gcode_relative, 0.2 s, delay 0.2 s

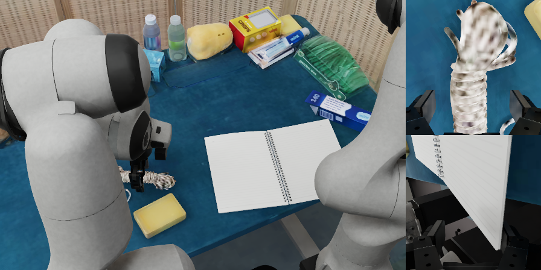R 187 -387 44, -9 86 -51, -16 -51 -84, 52. L 431 98 22, -2 0 -100, -89 45 2, 70. Camera -308 234 1042, 60 -25 -76, -39 -92 0

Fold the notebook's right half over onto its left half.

T1 G91 G1 X9.4 Y23.2 Z31.5 A-7.3 B4.7 C2.3 S51.7
T2 G91 G1 X-0.1 Y-0.1 Z0.0 A0.0 B0.1 C0.0 S70.0
